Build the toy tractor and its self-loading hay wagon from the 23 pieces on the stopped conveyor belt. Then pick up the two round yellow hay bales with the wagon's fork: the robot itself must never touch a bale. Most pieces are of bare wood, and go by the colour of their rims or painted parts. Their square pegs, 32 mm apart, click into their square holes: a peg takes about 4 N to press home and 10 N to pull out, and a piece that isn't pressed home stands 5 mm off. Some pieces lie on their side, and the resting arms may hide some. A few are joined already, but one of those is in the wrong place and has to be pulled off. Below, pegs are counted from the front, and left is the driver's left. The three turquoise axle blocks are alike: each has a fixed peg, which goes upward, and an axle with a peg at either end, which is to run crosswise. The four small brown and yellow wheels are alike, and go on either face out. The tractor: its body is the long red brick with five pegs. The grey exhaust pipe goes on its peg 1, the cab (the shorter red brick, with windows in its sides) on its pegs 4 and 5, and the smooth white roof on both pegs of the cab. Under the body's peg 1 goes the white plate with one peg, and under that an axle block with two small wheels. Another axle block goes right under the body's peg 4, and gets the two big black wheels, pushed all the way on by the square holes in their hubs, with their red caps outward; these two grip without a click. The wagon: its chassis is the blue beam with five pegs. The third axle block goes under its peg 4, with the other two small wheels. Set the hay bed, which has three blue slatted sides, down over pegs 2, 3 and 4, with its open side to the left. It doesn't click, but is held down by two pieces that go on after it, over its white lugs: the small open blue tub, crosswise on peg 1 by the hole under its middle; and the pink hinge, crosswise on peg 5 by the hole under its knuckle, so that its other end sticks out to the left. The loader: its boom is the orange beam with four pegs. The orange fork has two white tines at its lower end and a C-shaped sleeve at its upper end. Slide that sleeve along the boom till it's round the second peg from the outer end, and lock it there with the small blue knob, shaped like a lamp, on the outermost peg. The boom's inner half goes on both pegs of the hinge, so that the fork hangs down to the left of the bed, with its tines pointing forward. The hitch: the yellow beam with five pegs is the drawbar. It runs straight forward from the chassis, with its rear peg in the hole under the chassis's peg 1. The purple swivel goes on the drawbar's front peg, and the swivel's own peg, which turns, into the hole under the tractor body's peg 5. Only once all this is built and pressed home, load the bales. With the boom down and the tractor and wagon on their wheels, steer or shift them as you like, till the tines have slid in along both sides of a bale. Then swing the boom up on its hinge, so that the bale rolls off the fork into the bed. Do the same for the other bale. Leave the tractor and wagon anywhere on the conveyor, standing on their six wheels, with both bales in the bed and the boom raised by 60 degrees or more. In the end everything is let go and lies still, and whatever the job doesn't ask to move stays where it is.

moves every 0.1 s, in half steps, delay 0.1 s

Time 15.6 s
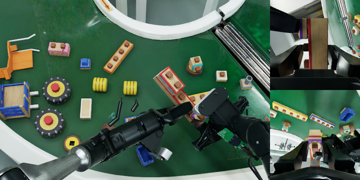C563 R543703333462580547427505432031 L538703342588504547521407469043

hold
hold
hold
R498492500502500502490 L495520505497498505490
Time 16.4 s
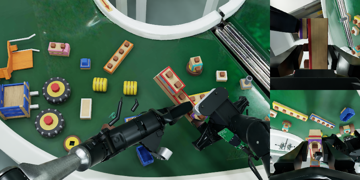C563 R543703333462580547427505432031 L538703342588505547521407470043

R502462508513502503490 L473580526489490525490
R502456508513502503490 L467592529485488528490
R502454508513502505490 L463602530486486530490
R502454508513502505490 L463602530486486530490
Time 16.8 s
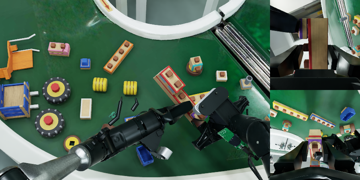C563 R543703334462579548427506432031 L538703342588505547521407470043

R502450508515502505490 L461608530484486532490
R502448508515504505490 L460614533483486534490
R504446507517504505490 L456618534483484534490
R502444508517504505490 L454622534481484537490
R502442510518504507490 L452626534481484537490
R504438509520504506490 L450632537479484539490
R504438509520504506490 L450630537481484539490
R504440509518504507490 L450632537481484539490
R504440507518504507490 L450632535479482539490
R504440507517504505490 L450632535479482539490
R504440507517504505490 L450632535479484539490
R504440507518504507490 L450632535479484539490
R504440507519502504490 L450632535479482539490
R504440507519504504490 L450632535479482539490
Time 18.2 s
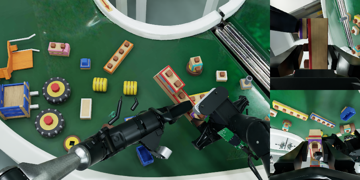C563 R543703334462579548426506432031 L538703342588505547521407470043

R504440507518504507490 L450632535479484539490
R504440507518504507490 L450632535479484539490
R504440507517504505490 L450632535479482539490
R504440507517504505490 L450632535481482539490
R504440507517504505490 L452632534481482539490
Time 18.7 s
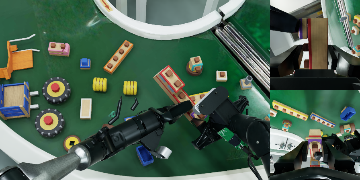C563 R543703334462579548426505432031 L538703342588505547521407470043

R504440507519502504490 L452632534479482539490
R504440507519502504490 L452632534479484539490
R504440507517504505490 L452632534479484539490
R504440507518504507490 L452632534479482539490
R504440507518504507490 L452632534479484539490
R504440507517502505490 L452632534479484539490
R504440507517504505490 L452632534479484539490
R504440507517504505490 L452632534481484539490
R504434507520504506490 L446640536480482541490
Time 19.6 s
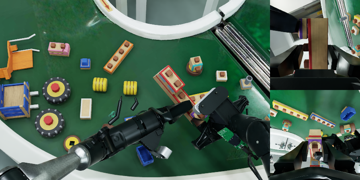C563 R543703334462579548426506432031 L538703342588505547521407470043

R504434507520504506490 L446640536480482541490
R504436507520504506490 L446640536478482541490
R504436507520504506490 L446640536478482541490
R504436507520504506490 L446640536478482541490
R504436507520504506490 L448640535480482541490
R504436507520504506490 L446640536480482541490
R504436507520504506490 L446640536480482541490
R504436507520504506490 L446640536480482541490
R504436507520504506490 L446640536480482541490
R504436507520504506490 L448640535480482541490
R504436507520504506490 L448640535480482541490
R506436507520504506490 L446640536480482541490
R506436507520504506490 L448640535480482541490
R500500500500500500490 L500500500500500500490
hold
R500492500 L497516505
R500492500 L497516505
R500478502507502503490 L486544513494494511490
R503466504511502504490 L476572521490490520490
R503458505513502503490 L471588526487488525490
R504446507515504505490 L459612531482486532490
R506434507520504506490 L448638537478482541490
R506436507518504507490 L448636537479482539490
R506438507518504507490 L450632535479484539490
R506438507518504507490 L450632535479484539490
R506438507518504507490 L450632535479484539490
R506438507518504507490 L450632535481482539490
R506438507518504507490 L450632535481482539490
R506438507518504507490 L450632535479484539490
R506438507518504507490 L450632535479484539490
R506438507518504507490 L450632535479482539490
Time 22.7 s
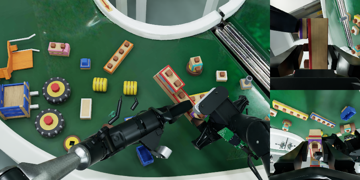C563 R543703334462579548426506432031 L538703342588505547521407470043

R506438507518504507490 L450632535479482539490
R506438507518504507490 L450632535479482539490
R506438507517504505490 L450632535479482539490
R506438507517504505490 L450632535479482539490
R500500500500500500490 L500500500500500500490
hold
R500492500 L495514505
R500492500 L495514505
R499494496 L498514500
R498496492500500498490 L499516496501498504490
R499496494 L499516496
R499494494 L496514501
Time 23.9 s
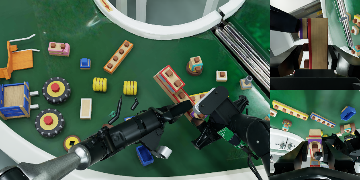C563 R543703334462579548426506433031 L538703342588505547522407470043

R499494494 L496514501
R499494494 L496514501
R499494494 L494516501
R499494494 L494514501
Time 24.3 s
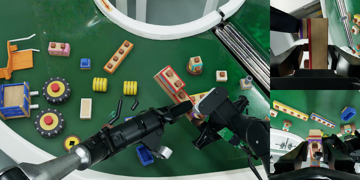C563 R543703334463579548426506433031 L538703342588505547522407469043

R499494496 L496514501
R498494498 L496512499
R498494498 L496512501
R498494500 L496510501
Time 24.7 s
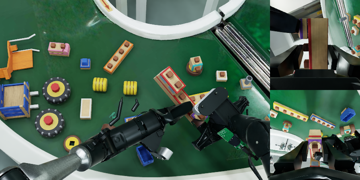C563 R544704333463580547427506432031 L538703342588505547522407470043

R500494500 L496510503
R500494500 L498510502
R498494500 L498510502
R498496500 L498510502
R500496500 L498508502
R490498490497496507490 L489512488497498507490
R478504480494492511490 L483518475495496513490
R465506470491488516490 L471520467491492518490
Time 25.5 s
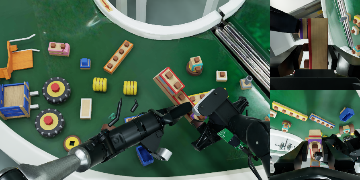C563 R543703332461580546427504432031 L537703341588505548522407470043

R458508466490486519490 L464522465490488522490
R451506459488482521490 L459522461491486526490
R444506454486480523490 L455520460492486528490
R441508451486480523490 L457522462492486528490
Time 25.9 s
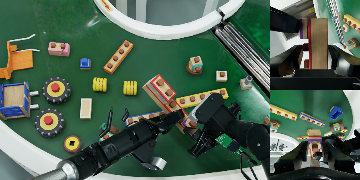C563 R537703327451578540432495427031 L531703335583515554532409475043

R443508451484480524490 L460524463491488526490
R450508455486482521490 L467524468493490524490
R455508458486484519490 L472524473494492522490
R460508463485486517490 L478526480494500520490
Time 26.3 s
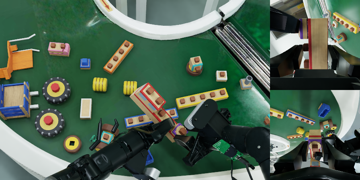C563 R530703322441574533439487422031 L524702330576525559543412482043

R471508469486490513490 L489526488495502515490
R478508474488492511490 L496526493497504513490
R483508477489492508490 L501526496498504511490
R485506479491492506490 L504524497500502508490
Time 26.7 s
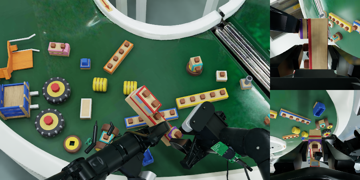C563 R528703321438572531441483421031 L521702328575529559546413484043

R486506480491492506490 L502524500500502508490
R486506480491492506490 L504524499500504508490
R486506480491492506490 L504524499500504508490
R487504484493494506490 L504524499500502508490
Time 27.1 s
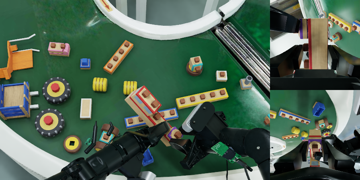C563 R528703320437572530441482421031 L521702328575529559546413484043

R487504486495494503490 L502522500500502508490
R489504488495496503490 L504522501500502508490
R491502488494496501490 L504522501500502508490
R491502488 L506520501502502508490
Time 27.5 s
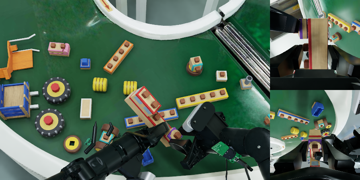C563 R527704320436571529442480421031 L521703328575530559547413484043

R491502488 L506520501502502508490
R492500489 L506520501502502508490
R495484505504502501490 L483540508494502511490
R496464519513508501490 L462558514489500515490
R486456523515510501490 L442572516488498519490
R481450524516508501490 L428588515485494526490
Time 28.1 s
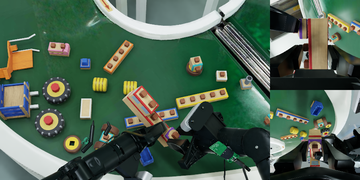C563 R525703320436571530441480422031 L519703328576529558546413484043

R477448525518508500490 L417602515484490530490
R481444524521508502490 L414610518485488534490
R491444524521508502490 L424610518485488536490
R499440525524510505490 L426616519483486538490
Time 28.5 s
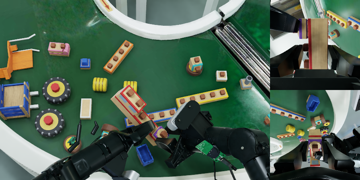C563 R518703321436571530441480422031 L512702328577528558544412484043

R504434528526510507490 L425620522481486539490
R506432529528512508490 L423624522480484541490
R512434528526512507490 L431626520480484541490
R518438527526510505490 L437628519480484543490
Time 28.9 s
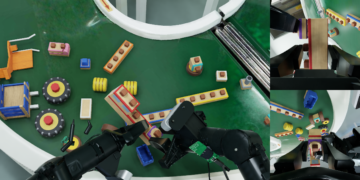C563 R515702321435569531442480421031 L509702328577527558543411484043

R520434529522510499490 L435632522480482543490
R522432528522510499490 L437630521480482543490
R522432528523510501490 L437630521481484545490
R524434528523510501490 L439630521479484545490
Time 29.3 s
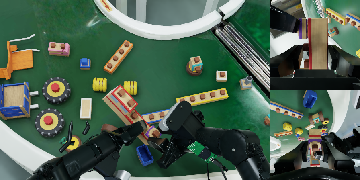C563 R514702321435569531442481421031 L508702328577526558543411484043

R524436528521510502490 L439630521479484545490
R524432528520510498490 L435634522479482547490
R525432530522510498490 L435632524481482547490
R525432530522510499490 L437632523481484547490
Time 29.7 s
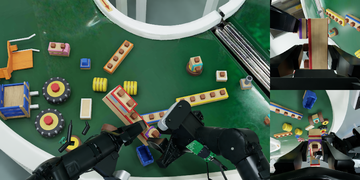C563 R514702321436571530442480421031 L508702328577527558542411485043

R526434529523510501490 L437632521483484546490
R526436529523510501490 L437630521481484547490
R526436529523510501490 L439632521483484548490
R526436529523510503490 L437630521481484547490
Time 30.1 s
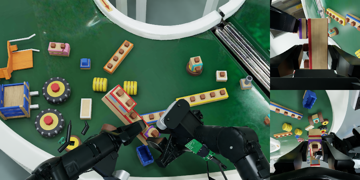C563 R514702321436571529442480421031 L507701328577526558542410485043

R528436529525512503490 L439630521483484548490
R528436529523512501490 L439630521481484547490
R528436529525512503490 L439630521483484548490
R528436529523512503490 L439630521483484548490
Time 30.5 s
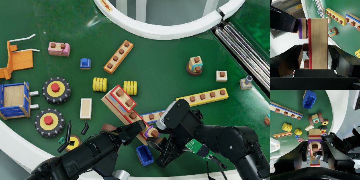C563 R514702321436571529442480421031 L507701328577526558542410485043

R528436529523512503490 L439630521483484548490
R528436529523512503490 L439630521483484548490
R528436529523512503490 L439630521483484548490
R500500500500500500490 L500500500500500500490
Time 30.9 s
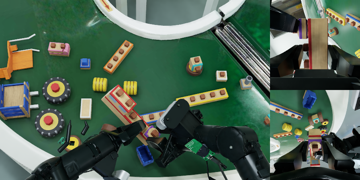C563 R514702321436571529442480421031 L507701328577526558542410485043

hold
R503492504 L497520505497498507490
R508492509 L497522507497498507490
R508492509 L499522506497498507490
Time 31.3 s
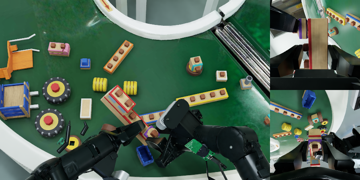C563 R513701321436571529443480421031 L507701328577526559542410485043

R501496506502504500490 L494520501495500505490
R492498502500504498490 L489518498495502503490
R479502496495504497490 L478518492491502504490
R468504492493502495490 L469516490490504502490
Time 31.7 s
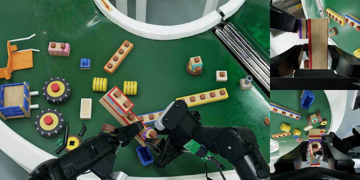C563 R512702320436571528443479421031 L505702327577526558541410487043

R461504490493504495490 L461518488488504502490
R457506490493504493490 L456522487488504502490
R460502492493504495490 L453528489487502505490
R460496496495506497490 L449532492487500507490
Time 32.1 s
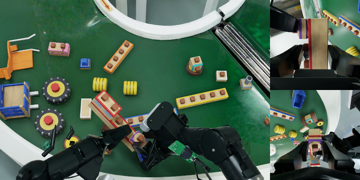C563 R504702317437573524442475422031 L498703324578529556540409491043

R475484505500508500490 L453542498488496511490
R484470513504508501490 L452552504489494517490
R501454524511510504490 L456562515492492522490
R513442534518512507490 L458572523494490528490
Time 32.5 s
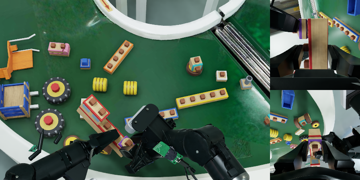C563 R498703315437575520441471424031 L492704322578531554539408497043

R519442535520512506490 L466570523495490527490
R527432539524514509490 L463578526496488531490
R530422545527516511490 L457584527497486533490
R530418547527516511490 L453588530495484536490
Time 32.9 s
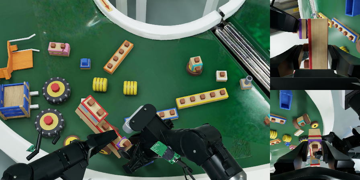C563 R497704314438576519441471425031 L491705321579531553539408498043

R532414548530518514490 L451592531496484538490
R535408552532520516490 L447594531496484538490
R538404555534522517490 L445596532498484539490
R538402555534520517490 L445596532498482539490
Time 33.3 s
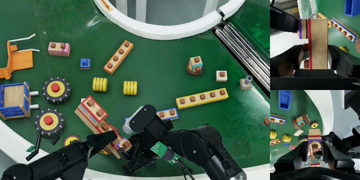C563 R497704314437575519441470425031 L491705321578532553539408497043

R538402554531518510490 L443598532496482540490
R540400553526516505490 L441602533496482540490
R540398555528518508490 L441602533496482540490
R542398557533522514490 L441604533496482542490
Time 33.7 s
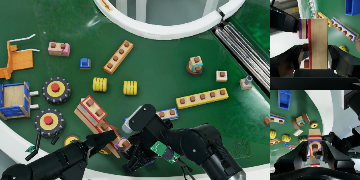C563 R497703314437576518442470424031 L490705321578531554539408498043

R542400555534522515490 L443606532497484544490
R542400555534522515490 L443606532497484544490
R542400555533522514490 L443606532495482544490
R542400555531522514490 L443606532494482542490
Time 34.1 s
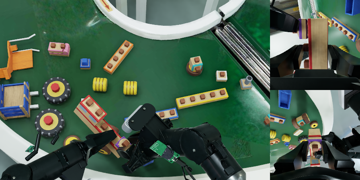C563 R497703314437575518442470424031 L490705321578531554539408497043

R542400555531522514490 L443606532496482542490
R542398555533522514490 L443604532496482542490
R542398555533522514490 L441606533497482544490
R542398555533522514490 L441604533497482544490
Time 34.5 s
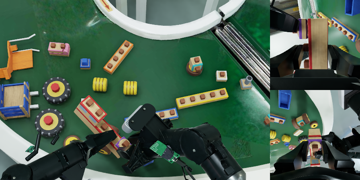C563 R497703314437576518442470424031 L490705321578531554539408498043

R542398555533522514490 L441604533496482542490
R543394559537524519490 L441608533495482544490
R545390560542526524490 L439610533495482544490
R545392558533522514490 L437612533495482544490
R545392558525516501490 L436612536495480544490
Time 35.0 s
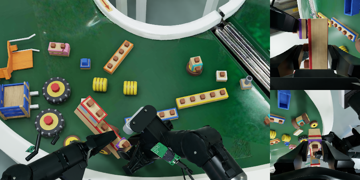C563 R497704314436574520442470425031 L490705321578532554540408496043

R545386560530520508490 L434614536493478544490
R549382561541526520490 L434616534493480546490
R547382562544528526490 L434618534494480548490
R547384562541526520490 L434616534493480546490
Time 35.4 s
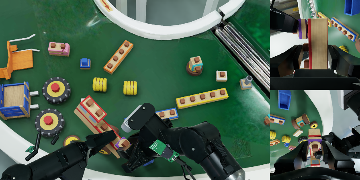C563 R497704314437575518442469425031 L490705321578532554540408497043

R548380564538524517490 L434614536493478544490
R548380564538524517490 L434614536493478544490
R548380564538524517490 L434614536493478544490
R548380564538524517490 L434614536493478544490
R548380564538524517490 L434614536493478544490
R548380564538524517490 L434614536493478544490
R548380564538524517490 L434614536493478544490
R548380564538524517490 L434614536493478544490
R547382562535522513490 L434614536493478544490
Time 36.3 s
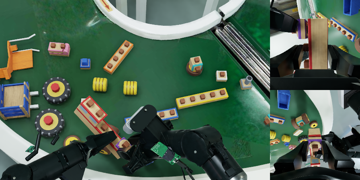C563 R498700315435572522441470425031 L488709322575537554545411497043

R535426550526518505490 L459564529493484526490
R516508538507512494490 L492496520500492502490
R506542531498508492490 L505480513503498493490
R503538524496506493490 L508480509503498493490
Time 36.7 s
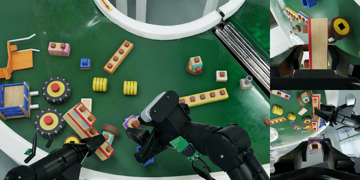C563 R502682320432563537438477425031 L480724325562552559562421505043

R501526514497502495490 L507484505
R499512506 L505490503
R498500500 L502494502
R500496498
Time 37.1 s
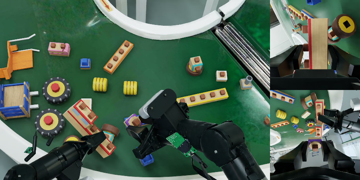C563 R503687323434565537436477427031 L480722326563550559560420505043

R500496498
R500496498
R500496498
R500496498
R500496498
R500496498
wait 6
R508526509497504495490
R516550519493506487490
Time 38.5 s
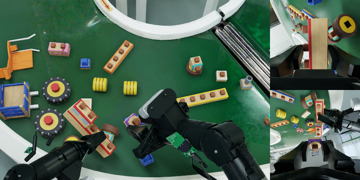C563 R503687323434565538436478426031 L481722326563550560559420505043

R529582531490510480490
R539608539485514475490
R547614539482514473490
R548608537483514475490
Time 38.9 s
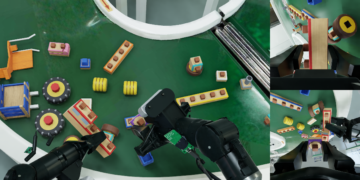C563 R507697326443573537432482429031 L481722326563550560559420505043

R540584526488512480490
R534566517490510484490
R522542510494508491490
R516524507495506495490
